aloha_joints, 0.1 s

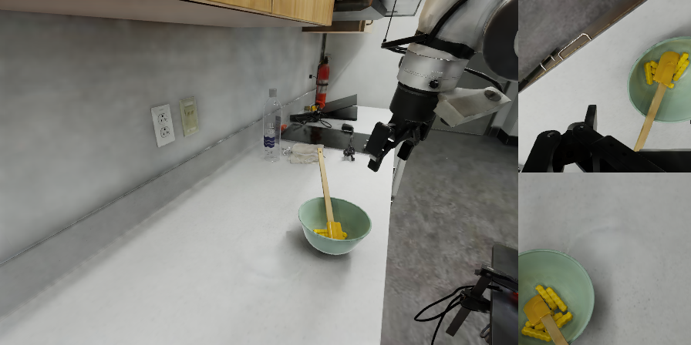R joints -6 -18 9 -147 -7 138 28, 459 -2 227, 15 -11 -98, 36 93 -5, 87. Camera 362 540 456, 56 -68 -47, -77 -64 1
[-0.109, -0.315, 0.153, -2.563, -0.114, 2.404, 0.489, 1.00]

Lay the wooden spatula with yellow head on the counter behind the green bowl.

[-0.180, -0.177, 0.223, -2.507, -0.262, 2.528, 0.760, 1.00]
